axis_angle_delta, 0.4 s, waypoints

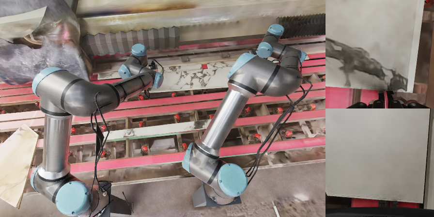R 694 -717 17, -1 -1 -100, 100 6 -1, 10. L 644 18 16, -1 0 -100, -100 -8 1, 6. Camera -105 -40 1002, 50 -3 -86, -11 -99 -2

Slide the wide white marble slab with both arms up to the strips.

right position: 0.8 0.5 0.1; rotation: 0.77 -0.38 0.52 0.4; gripper: 0.9
left position: 0.6 -0.5 0.1; rotation: -0.91 -0.23 -0.35 0.6; gripper: 0.7
